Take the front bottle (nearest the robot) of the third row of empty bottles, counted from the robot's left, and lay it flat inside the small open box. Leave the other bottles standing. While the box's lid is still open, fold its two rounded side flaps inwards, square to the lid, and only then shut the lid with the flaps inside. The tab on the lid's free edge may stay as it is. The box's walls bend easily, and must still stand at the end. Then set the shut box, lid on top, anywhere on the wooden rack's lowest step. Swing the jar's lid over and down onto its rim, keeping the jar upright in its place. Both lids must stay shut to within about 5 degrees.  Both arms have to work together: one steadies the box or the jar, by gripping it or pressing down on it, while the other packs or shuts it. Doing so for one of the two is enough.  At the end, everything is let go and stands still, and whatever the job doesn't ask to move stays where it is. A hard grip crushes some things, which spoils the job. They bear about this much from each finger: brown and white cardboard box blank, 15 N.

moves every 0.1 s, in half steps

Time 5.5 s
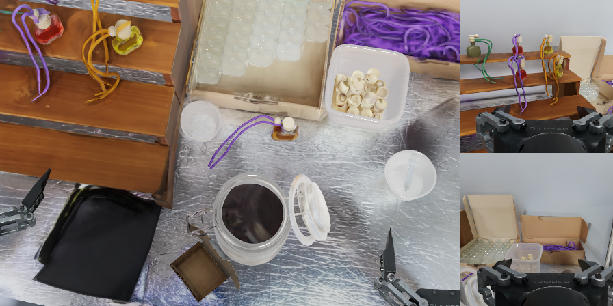C574 R562698288504526597600501496104e551648130 L433704313542527587590498457104e413656161

R494504499498504512464 L530500507492500501460
R489510498496506525464 L559500512485500505460
R488508498496506523473e542492499 L563490514490504504460e465488510
R489508498495506521491e555490499 L564486516490504502460e454492518
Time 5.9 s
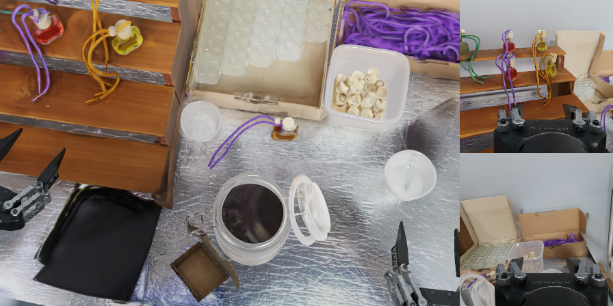C574 R561699288505528596598515491069e554648130 L441705315541535584590497457057e410656163

R481510495496504527500 L567500511482502503467
R485508496496504523500 L562492510488502502479
R487510496495504521500e522496500 L564486516490504504493
R485508496496508527500e529496501 L568494517487502504500e475536543
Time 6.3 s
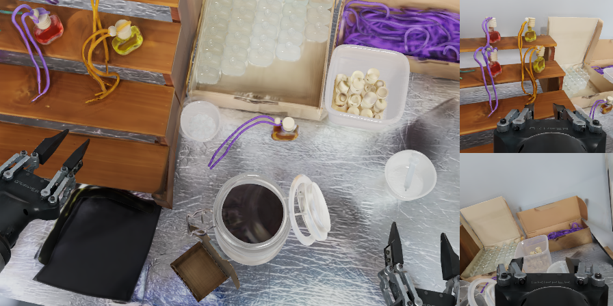C574 R559701287503532595594532486069e558647130 L452706317540546579590495457031e406659168

R485508496495506521500 L562486516492502501500e474532541
R486508498495504521500 L565488513490504502500
R488508498496506527500 L569496515485502505500
R489506498498506523500e514500502 L564486516490502502500
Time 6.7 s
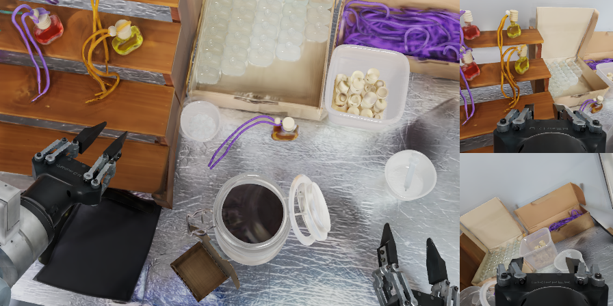C574 R557703286501535594587546482069e559647130 L463706319539554574590493458031e403668176

R489508498496506523500e519500503 L564486518490504502500e406514613
R486510498494506527500 L566496519487502504500e337482688
R488506500497504521500 L559500512489506508500e373480672
R488504500497506521500 L561504514487506506500e425494677
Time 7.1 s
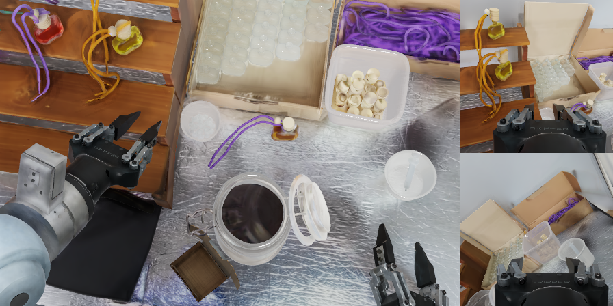C574 R555706286499538593576560476069e561647130 L476706323538562568590490458031e383669206

R486508498495508529500e509502503 L567506523485504505500
R490506500495506521500e517502503 L547500525491504506500
R488506500497504521500 L545504529495500505500e513520613
R486508498497508529500 L553516536495494505500e539536613
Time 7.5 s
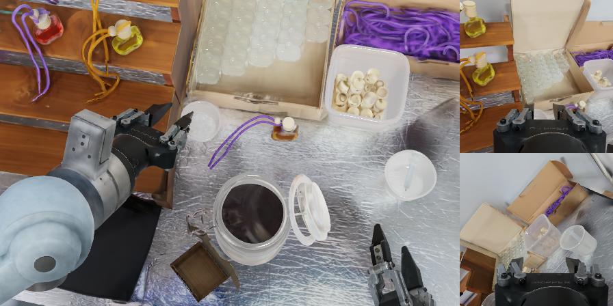C574 R553708285497540592564571471069e562647131 L484707326537568563590490459031e380671231

R489508498497506521500 L543510529
R489508498497506521500e511502502 L542516531499492504500
R486512498494506527500e513502504 L542526542499486506500e570548563
R489510498495504519500 L542522529500492502500e543522562
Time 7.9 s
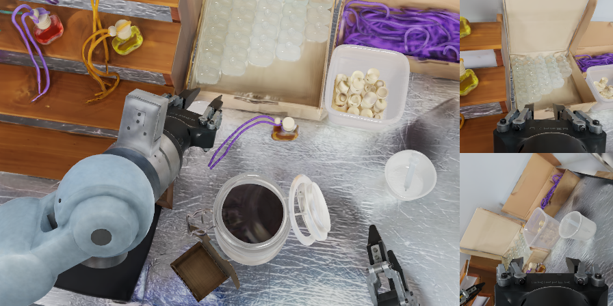C574 R550710285493542590547581466069e562648131 L494711334530570565594492466031e393681247

R492508499497504519500 L530524535503490504500
R489510498496508527500 L534534543501486506500
R491508497497506521500 L532530535499490504500e544512553
R489508498495506521500e513502504 L529530538501490504500e533500561
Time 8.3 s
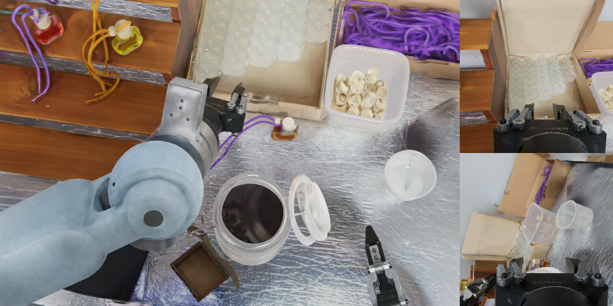C574 R549712284491543590534586462069e561648131 L500716340524571567596494472031e401685254

R488512498494506527500e517504503 L529534550503488506500
R490510500497504521500 L529534538501490504500
R491510497497506521500 L525534538499488506500e546504545
R488510498494508527500 L528538548501484506500e554502554
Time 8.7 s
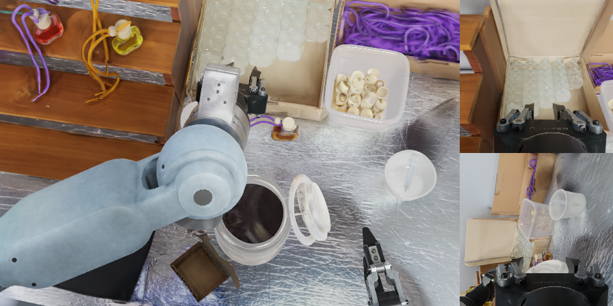C574 R546714283486544589514590458069e562649131 L506723350515570570598497482031e411687263

R489508498495506521500e509504503 L527532540501490506500
R492508499497506521500e515502504 L514542532
R489510498496504523500 L506546534
R489510498497504521500 L505548532
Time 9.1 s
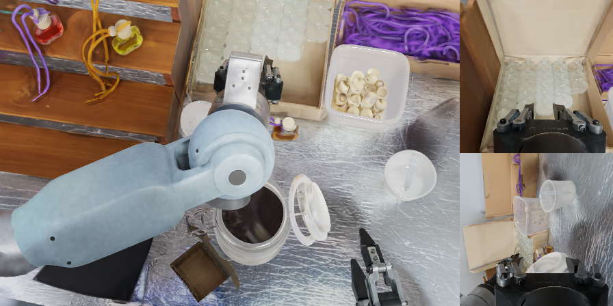C574 R544716283483544588497589455069e563650132 L509731356511571570599499485031e417687268

R496506499498502511500 L503528518
R491510497497506519500 L501510506e497490517
R488510498495508529500 Le493488517
R485516496494510534500e507506505 L496498503
